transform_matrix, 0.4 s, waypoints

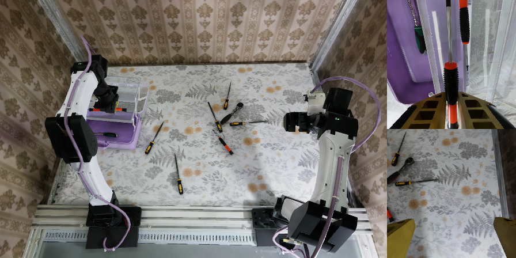R 281 -370 226, 57 -1 -82, 0 -100 1, 93. L 395 332 149, 8 0 -100, 99 -15 8, 10. Camera -150 -38 954, 48 5 -87, 2 -100 -5
right matrix: 0.825 0.000 0.565 0.281 0.004 -1.000 -0.005 -0.370 0.565 0.007 -0.825 0.226; gripper: 0.093
left matrix: 0.146 0.986 0.081 0.395 0.989 -0.147 -0.001 0.332 0.010 0.081 -0.997 0.149; gripper: 0.010

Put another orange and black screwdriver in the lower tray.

right matrix: 0.826 -0.001 0.563 0.280 0.002 -1.000 -0.004 -0.370 0.563 0.005 -0.826 0.226
left matrix: 0.106 0.988 0.113 0.407 0.994 -0.105 -0.016 0.338 -0.004 0.114 -0.993 0.117; gripper: 0.000
